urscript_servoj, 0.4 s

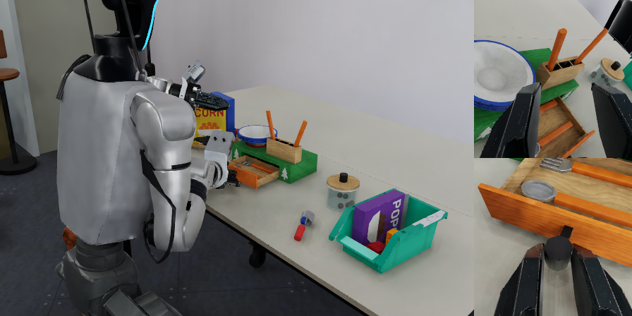R joints -6 -9 34 -36 13 50 -19, 258 5 25, 80 38 -45, 43 -90 0, 16. L joints -27 38 16 -26 -81 63 5, 314 87 160, 69 -69 -22, -54 -69 47, 33. Camera -430 -789 526, 61 68 -40, 75 -67 0
servoj([-0.1119, -0.1647, 0.6000, -0.6244, 0.2184, 0.8702, -0.3299]) # right
rq_move(205) # right
servoj([-0.4633, 0.6617, 0.2803, -0.4518, -1.4187, 1.1037, 0.0903]) # left
rq_move(153) # left

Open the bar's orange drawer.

servoj([-0.1092, -0.1716, 0.6040, -0.6263, 0.2198, 0.8668, -0.3284]) # right
rq_move(165) # right
